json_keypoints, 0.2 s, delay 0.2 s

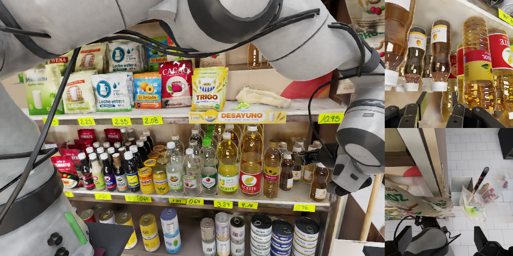R 349 -370 615, 47 -1 -88, -3 -100 -1, 88. L 470 -223 174, 77 44 -45, -49 87 1, 39. Camera -206 -14 556, 91 20 -37, 18 -98 -8
{"right": {"points": [292.6, -369.5, 720.5, 350.9, -316.0, 615.3, 347.7, -424.3, 614.3]}, "left": {"points": [377.1, -276.6, 228.2, 455.4, -197.7, 174.2, 484.6, -249.2, 173.8]}}

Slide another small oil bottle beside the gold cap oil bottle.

{"left": {"points": [380.8, -279.7, 231.7, 458.6, -200.5, 177.2, 488.4, -252.8, 177.0]}}
